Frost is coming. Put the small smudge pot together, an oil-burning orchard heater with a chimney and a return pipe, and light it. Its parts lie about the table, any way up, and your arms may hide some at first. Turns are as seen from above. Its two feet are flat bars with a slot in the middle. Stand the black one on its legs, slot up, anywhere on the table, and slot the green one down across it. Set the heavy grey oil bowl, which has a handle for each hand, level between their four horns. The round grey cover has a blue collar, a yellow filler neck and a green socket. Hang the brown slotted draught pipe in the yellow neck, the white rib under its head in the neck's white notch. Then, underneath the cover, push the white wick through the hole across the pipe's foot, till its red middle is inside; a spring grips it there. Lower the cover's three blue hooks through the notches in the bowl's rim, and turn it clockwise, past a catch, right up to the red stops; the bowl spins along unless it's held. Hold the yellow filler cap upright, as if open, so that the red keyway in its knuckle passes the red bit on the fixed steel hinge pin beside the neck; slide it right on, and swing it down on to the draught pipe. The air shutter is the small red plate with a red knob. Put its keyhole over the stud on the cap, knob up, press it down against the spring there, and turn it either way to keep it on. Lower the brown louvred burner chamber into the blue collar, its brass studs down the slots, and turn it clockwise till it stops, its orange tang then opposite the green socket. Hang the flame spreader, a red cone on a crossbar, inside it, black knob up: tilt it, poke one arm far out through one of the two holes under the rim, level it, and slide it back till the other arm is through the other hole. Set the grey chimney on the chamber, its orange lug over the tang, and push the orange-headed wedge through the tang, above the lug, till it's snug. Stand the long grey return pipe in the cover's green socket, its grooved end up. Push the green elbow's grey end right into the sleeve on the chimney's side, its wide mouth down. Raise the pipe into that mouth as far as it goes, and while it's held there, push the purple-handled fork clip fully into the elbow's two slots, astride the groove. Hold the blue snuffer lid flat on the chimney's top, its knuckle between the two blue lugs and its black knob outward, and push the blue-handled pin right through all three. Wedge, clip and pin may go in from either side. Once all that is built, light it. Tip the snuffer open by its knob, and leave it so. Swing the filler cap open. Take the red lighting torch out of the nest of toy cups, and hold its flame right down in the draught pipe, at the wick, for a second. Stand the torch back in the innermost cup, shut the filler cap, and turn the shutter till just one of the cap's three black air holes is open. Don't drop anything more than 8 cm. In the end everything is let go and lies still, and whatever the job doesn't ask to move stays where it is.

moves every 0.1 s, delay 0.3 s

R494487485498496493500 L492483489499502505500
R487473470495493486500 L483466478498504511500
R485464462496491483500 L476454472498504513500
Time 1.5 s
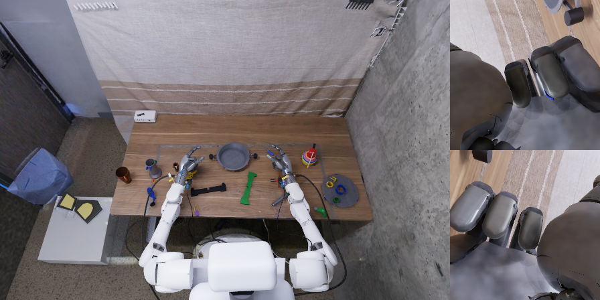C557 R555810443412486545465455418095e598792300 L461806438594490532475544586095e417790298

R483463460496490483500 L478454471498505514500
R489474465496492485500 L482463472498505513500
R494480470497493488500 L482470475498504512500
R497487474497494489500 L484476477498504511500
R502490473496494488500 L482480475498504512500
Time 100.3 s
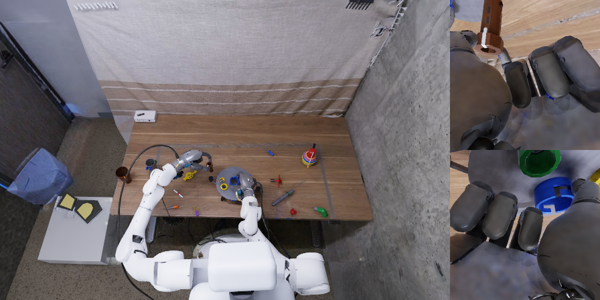C557 R506823404458587528444500417051e564803284 L472798418556582492509503600029e400774303

L516500487502512501490
L520503480502516502490
L516502485501511501490
L513503488501510500490
L512506485502511501490
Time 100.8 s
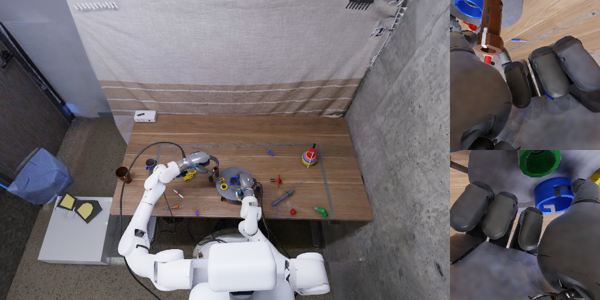C557 R506823404458587528444500417051e564803284 L481798409551584481532501595029e401773309

L513507485502511501490
L509505491501507500490
L506507496500504500490
L504509497500503500490
L504509496500503500490
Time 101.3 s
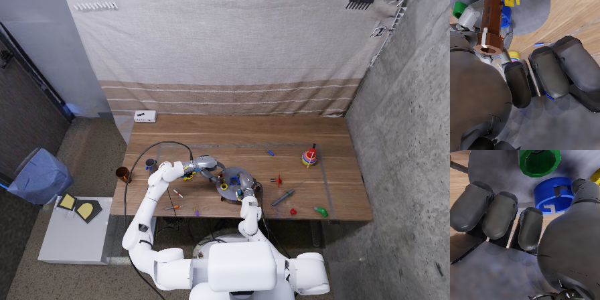C557 R506823404458587528444500417051e564803284 L487801402545586475549499587029e404773314

L504507497
L503506498500502500490
L503506497
L504507497500502500490
L504506498
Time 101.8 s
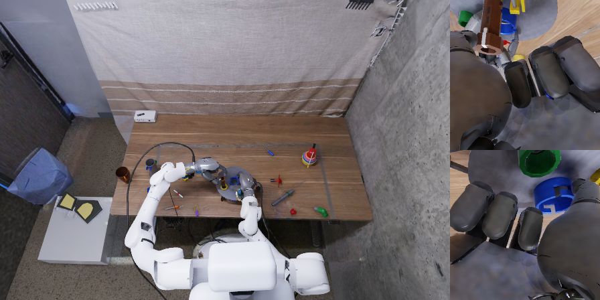C557 R506823404458587528444500417051e564803284 L489805400543586473554500584029e406774315

L503503499
hold
hold
hold
hold
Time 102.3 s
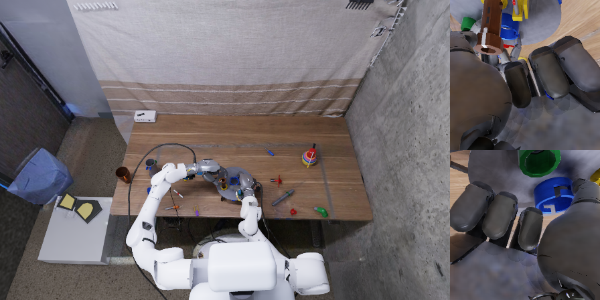C557 R506823404458587528444500417051e564803284 L490807400542586472555500583029e407774316

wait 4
L502502500498496505490
L505504500496492511490
L504505498495495510490
L504504499495499506490
L501505501497500503490
L501504501
L499504500
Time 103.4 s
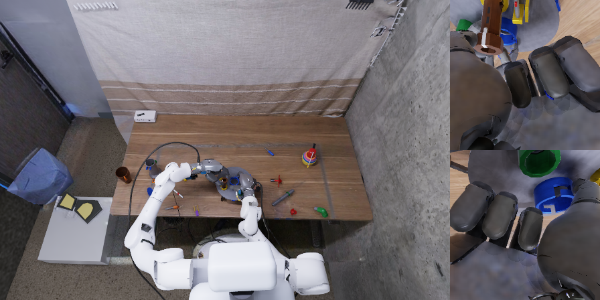C557 R506823404458587528444500417051e564803284 L491809400535589470549510587029e406774315

L500503501
L500503501
L500502501
L500501501501500500490
L500501500502500499490
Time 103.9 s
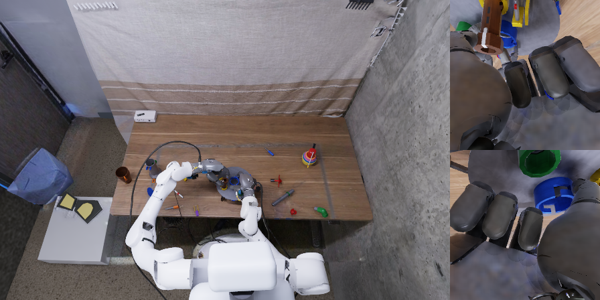C557 R506823404458587528444500417051e564803284 L492810400534588468549513586029e407774316

L498501498505500496490
L495501497507500493490
R498500499 L494502496508500492490
R498500499 L494503496507499493490
R498500499 L496504497504499496490
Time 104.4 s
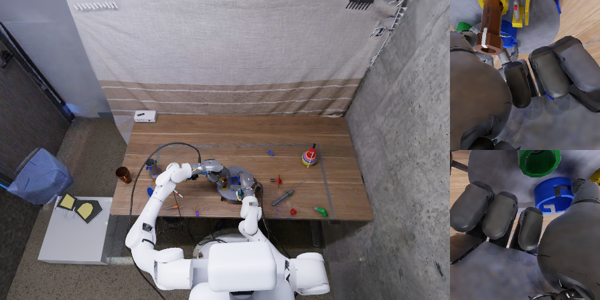C557 R507823405459587528444500417051e564803284 L492810400537589472550506587029e406775314

R498500499 L497505499
L499504500
L499502500
hold
hold
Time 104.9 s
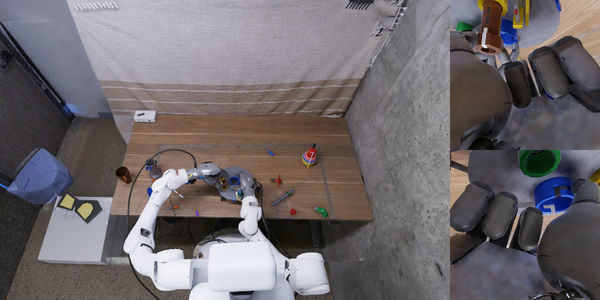C557 R507823405458587528444500417051e564803284 L491811399544588479550496587029e405777310

hold
L499508500
L499515501
L500519501
L500516500
L500510500
L500508500
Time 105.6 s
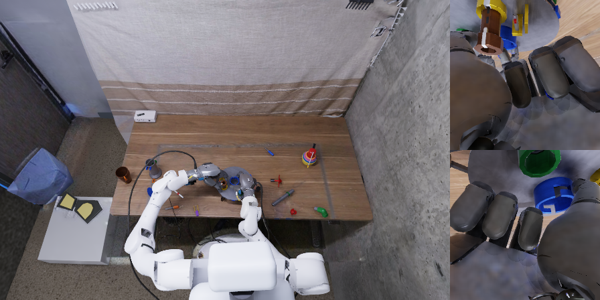C557 R506823405458587528444500417051e564803284 L490815399544588480550495587029e406777310

L501509500
L501508500
L500506500499498500490
L500505500500497500490
L500503500500500500490
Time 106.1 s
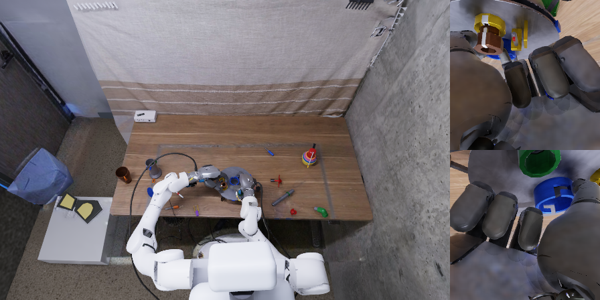C557 R506823405458587528444500417051e564803284 L490820399544588480549495587029e407778310

L500503500500503500490
L500503500500504501490
L500501500500505501490
L501500500500501500490
L501500501500497500490
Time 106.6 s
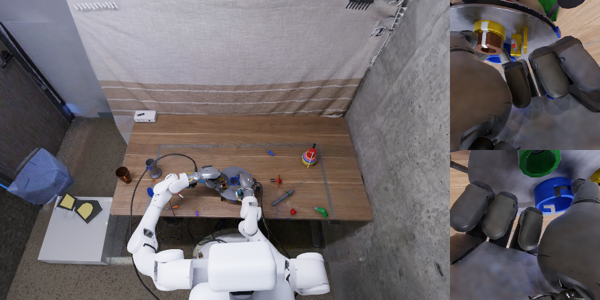C557 R506823404458587528444500417051e564803284 L490822399544587479550496587029e408779310

L501501500
L500503499
L500503500
L500502500
L500502500
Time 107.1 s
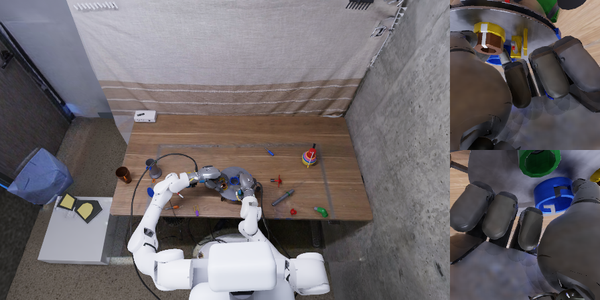C557 R506823405458587528444500417051e564803284 L491822399543588479550496587029e408779311

L500502500
L500502500
L500502500
L500502500
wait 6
L500502500500500500516
L500502500500500500516
L500502500500500500513
R502500501
R503500501
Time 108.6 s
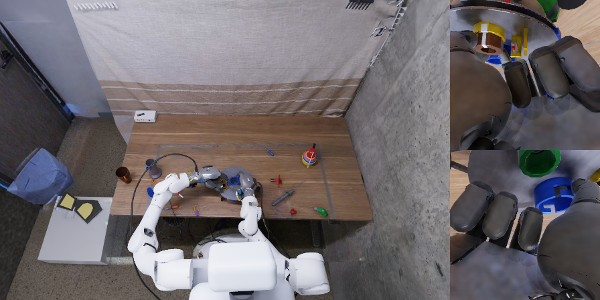C557 R506823404458587528444500417051e564803284 L490822399544588480550495587033e408779311

R502500501
R502500501
R502500501
hold
L493487502
L487475505
L480479494504500506500
L478490480508500510500
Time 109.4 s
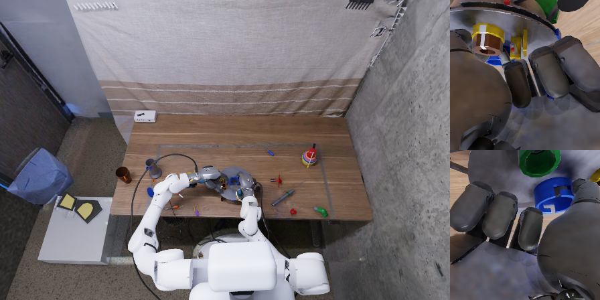C557 R506823404458586528444500417051e564803284 L490822399544587479550496587039e408779310

L483499473506501509500
L485505470505501509495
L484508469507501511495
L484509466507501511500
L484510466507501511500
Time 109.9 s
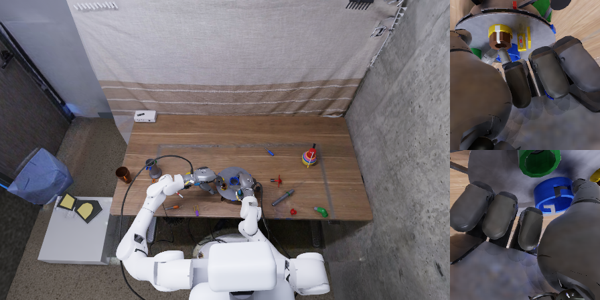C557 R506823404458586528444500417051e564803284 L482816392533593486551495586039e399774302

L482511466508501513500
L485509472506501510500
L484510472507501511500
L479513473509501515500
L488508478505501510500
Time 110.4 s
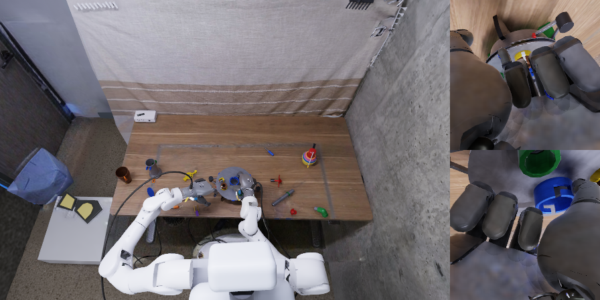C557 R506823404458586528444500417051e564803284 L475821377513599499553494585037e390766285

L488508482505501509500
L481511485509501513500e500498472
L479513485510502516500e502501470
L480513488510501515500
L480512495510501515500
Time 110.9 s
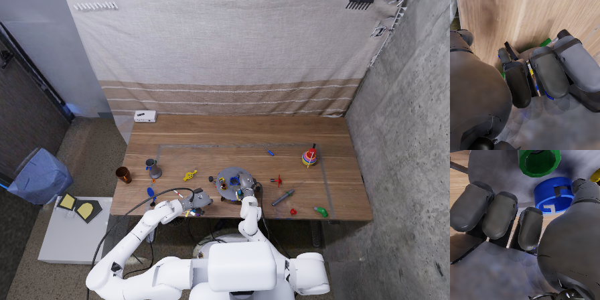C557 R506823404458586528444500417051e564803284 L466826368492599512555494583037e385758274

L481513498510501515500
L481513506510501515500
L482515509509501514500
L481515516509502515500
L481513522510501515500
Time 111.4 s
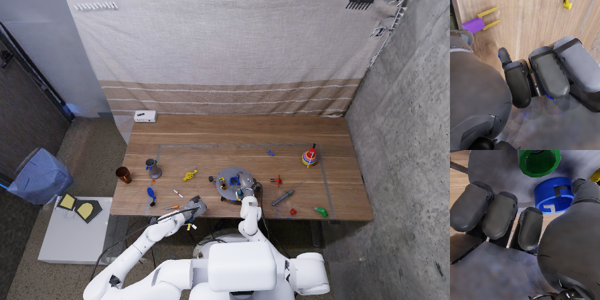C557 R506823404458586528444500417051e564803284 L454833367464588532559495581037e386758264

L489508515506500509500e504511504
L491508516505501507500
L487508523507501509500
L487508524507500509500
L494504513503500505500
